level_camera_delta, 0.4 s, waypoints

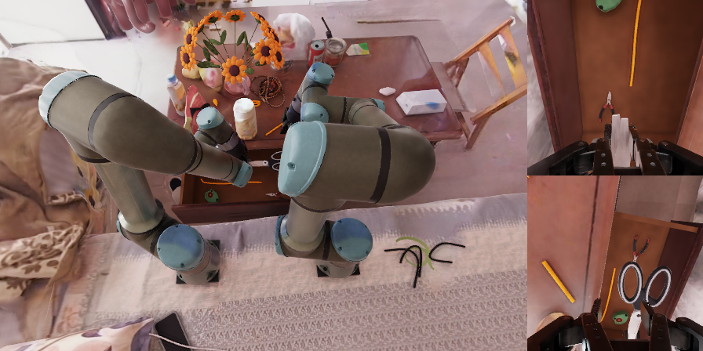R 65 875 621, -29 96 -5, 21 1 -98, 51. L -78 966 559, 34 94 2, -6 0 100, 22. Camera 1409, -2 89 46, 100 2 0

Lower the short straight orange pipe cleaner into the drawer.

R479519562503471491499 L406588483500502499478
